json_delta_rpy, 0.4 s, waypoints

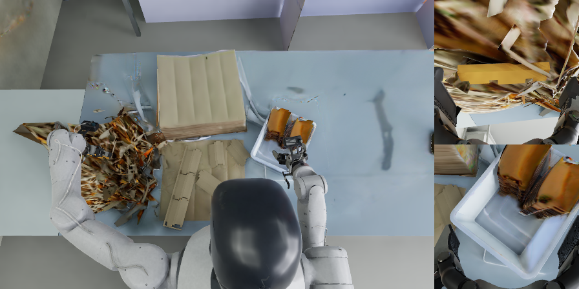R 457 -237 212, 80 15 -59, 19 -98 1, 121. L 453 606 163, 16 -3 -99, -17 -98 0, 120. Camera 72 52 1338, 34 1 -94, 0 -100 -1

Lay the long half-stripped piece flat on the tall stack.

{"left": {"position": {"x": -36.1, "y": -53.8, "z": 39.2}, "rotation": {"roll": 0.1, "pitch": -0.2, "yaw": -0.4}, "grip": 0.96}}
